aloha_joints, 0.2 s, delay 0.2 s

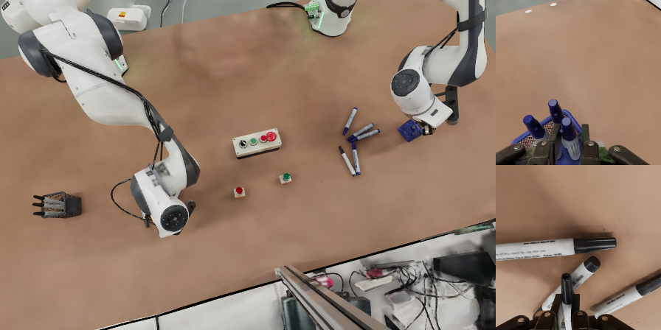R joints 28 59 -16 -65 -2 95 -32, 619 -393 28, -35 -39 -85, 76 -65 -1, 14. L joints -33 26 33 -120 53 142 -114, 613 650 119, 21 67 -71, 93 -35 -7, 24. Camera 827 -93 951, -26 7 -96, 24 97 0
[-0.581, 0.462, 0.580, -2.095, 0.933, 2.477, -1.990, 0.27, 0.488, 1.029, -0.280, -1.137, -0.033, 1.655, -0.553, 0.15]

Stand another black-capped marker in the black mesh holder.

[-0.597, 0.422, 0.573, -2.107, 0.932, 2.440, -1.987, 0.28, 0.505, 0.977, -0.303, -1.166, -0.032, 1.634, -0.523, 0.00]
